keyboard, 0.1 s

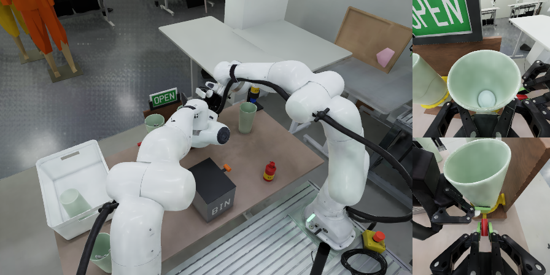R -14 880 959, -52 76 -39, -46 13 88, 17. L -93 856 928, -48 49 73, 84 0 55, 78. Camera 982, 1 72 70, 100 -1 0

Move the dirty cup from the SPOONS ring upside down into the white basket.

R> f2 i2 j1 x17 L> x40
